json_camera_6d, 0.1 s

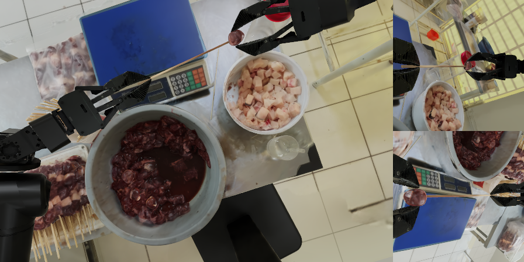R 88 -199 460, -74 7 66, -39 -85 -35, 29. L -108 -106 459, 77 -51 38, 39 85 35, 3. Camera 735, -2 -7 -100
{"right": {"position": [0.088, -0.199, 0.460], "rotation": [-0.542, 0.521, -0.660, -0.390, -0.851, -0.351], "gripper": 0.029}, "left": {"position": [-0.108, -0.106, 0.459], "rotation": [0.501, 0.122, -0.857, 0.394, 0.850, 0.351], "gripper": 0.003}}

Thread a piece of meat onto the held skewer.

{"right": {"position": [0.059, -0.184, 0.460], "rotation": [-0.535, 0.523, -0.663, -0.394, -0.849, -0.352], "gripper": 0.025}, "left": {"position": [-0.109, -0.106, 0.458], "rotation": [0.501, 0.122, -0.857, 0.393, 0.850, 0.351], "gripper": 0.000}}
